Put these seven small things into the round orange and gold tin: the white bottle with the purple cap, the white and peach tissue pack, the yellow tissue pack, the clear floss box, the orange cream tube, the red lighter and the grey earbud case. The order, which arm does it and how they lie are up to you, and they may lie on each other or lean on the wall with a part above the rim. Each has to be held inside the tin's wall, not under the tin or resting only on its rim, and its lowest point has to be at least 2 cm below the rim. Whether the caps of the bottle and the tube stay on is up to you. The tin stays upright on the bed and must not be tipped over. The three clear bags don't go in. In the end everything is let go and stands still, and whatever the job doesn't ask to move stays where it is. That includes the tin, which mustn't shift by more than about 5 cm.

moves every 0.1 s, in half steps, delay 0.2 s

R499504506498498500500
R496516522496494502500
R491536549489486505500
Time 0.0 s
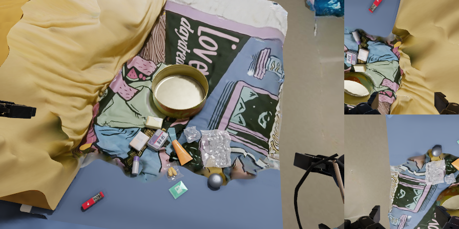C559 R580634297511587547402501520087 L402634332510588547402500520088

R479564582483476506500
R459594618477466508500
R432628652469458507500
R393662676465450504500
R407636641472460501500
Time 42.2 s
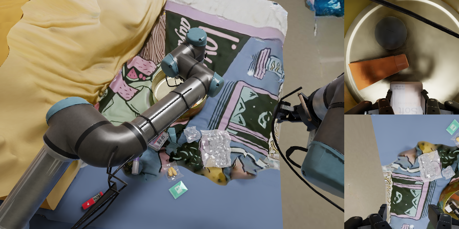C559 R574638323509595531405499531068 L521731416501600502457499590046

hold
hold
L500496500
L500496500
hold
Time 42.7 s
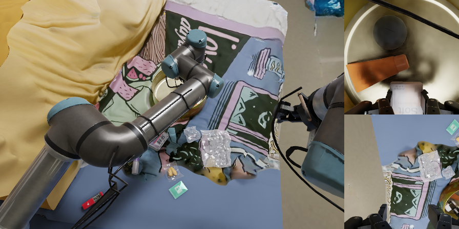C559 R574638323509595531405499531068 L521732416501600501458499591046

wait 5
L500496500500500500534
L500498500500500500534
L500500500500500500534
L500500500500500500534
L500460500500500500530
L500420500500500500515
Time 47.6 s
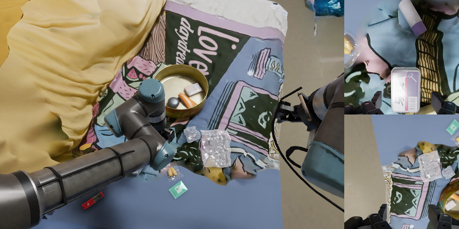C559 R574638323509595531405499531068 L484724353500600500415500553080

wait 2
L500516500
L500546500
L500562500
L498558500
L498544500
L498526500
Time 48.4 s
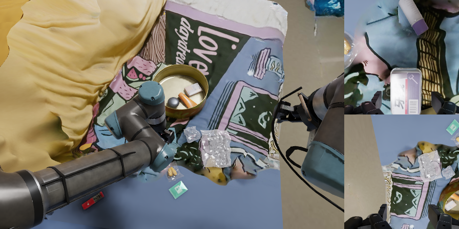C559 R574638323509595531405499531068 L484728353501600500415500553080

L498516500
L498510500
L498506500
L498504500
hold
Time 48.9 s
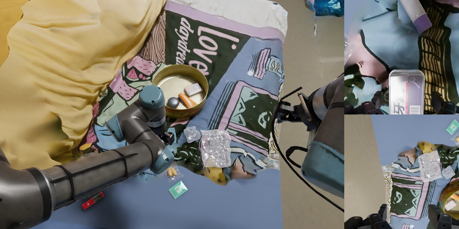C559 R574638323509595531405499531068 L484731353500600500415500553080

hold
hold
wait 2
L502498500500500502460
L502498500500500502460
L502498500500500500460
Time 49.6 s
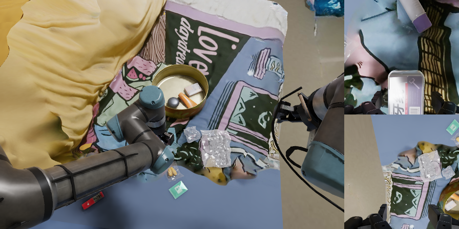C559 R574638323509595531405499531068 L484732353500600500415500553080

L504498500
L502498500500500500460
L502498500500500500460
L502452502500500500460
L501404506500500500460
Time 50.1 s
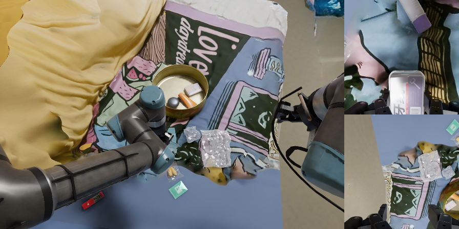C559 R574638323509595531405499531068 L484732353500600500415500553055

L511380545502488500490
L521370585502476498490
L527374622504464498490
L523406605504468498490
L526414617504464500490
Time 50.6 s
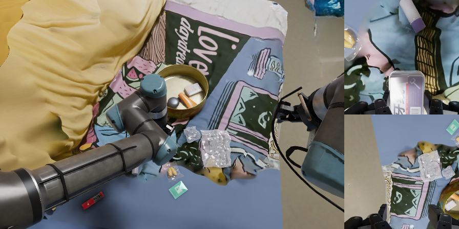C559 R574638323509595531405499531068 L486717359500600500412500548055

L527416626502462500490
L532408640502458500490
L534400652504454500490
L526422619502464500490
L525420623504462500490
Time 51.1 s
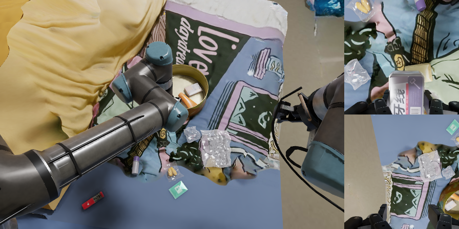C559 R574638323509595531405499531068 L491703378500600502404499529055

L527418627504460500490
L532410640504456498490
L524428613502466498490
L516450580502476500490
L507472545500486500490
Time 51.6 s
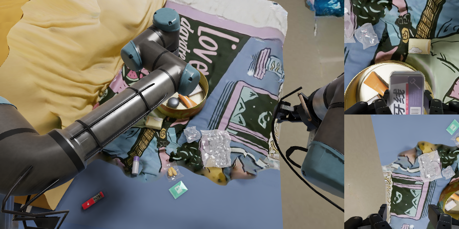C559 R574638323509595531405499531068 L496690398500600504400499509055

L502488522500492500490
L499494512
L497498506
hold
hold
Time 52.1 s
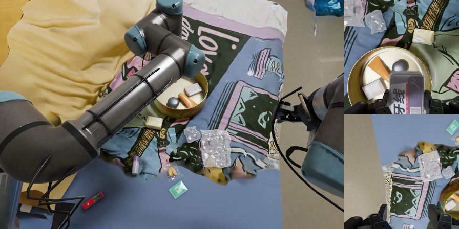C559 R574638323509595531405499531068 L497687404499600504400499503055

hold
hold
hold
hold
hold
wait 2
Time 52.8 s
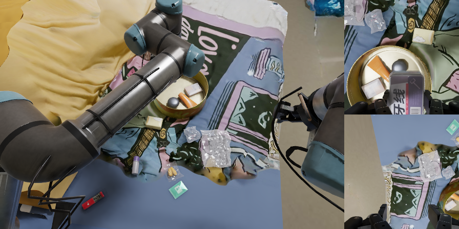C559 R574638323509595531405499531068 L497687404499600504400499502055

hold
L506522515502496500490
L519584552502484500490
L532670596504466500490
L537750629504452498490
L529718612504458498490
L521734607504456498490
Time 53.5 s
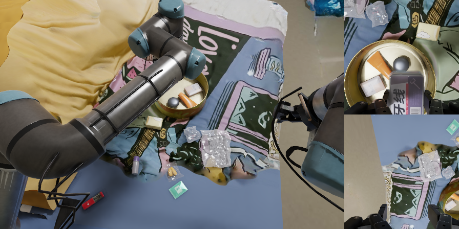C559 R574638323509595531405499531068 L500699411499600505400499494055

L513698584502464500490
L506646559502474500490
L502598538500482500490
L500556522500490500490
L499530512
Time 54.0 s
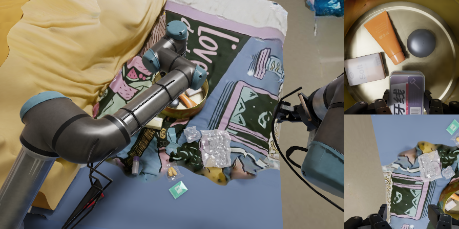C559 R574638323509595531405499531068 L502728424499600507403500476055

L499516506
L500510504
L500506502
L500504502
hold
